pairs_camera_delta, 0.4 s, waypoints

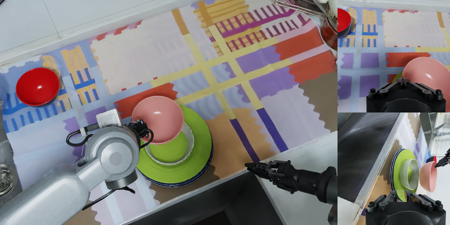R 198 134 927, -75 -13 65, -47 -58 -66, 20. L -90 30 954, 1 -18 98, 94 -32 -6, 2. Camera 1004, 0 -43 -90

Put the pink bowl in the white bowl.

R: position x=+0 y=+0 z=+0 grip=+1 | L: position x=+26 y=+32 z=+15 rotation rx=-0.4 ry=+1.2 rz=+2.2 grip=-2
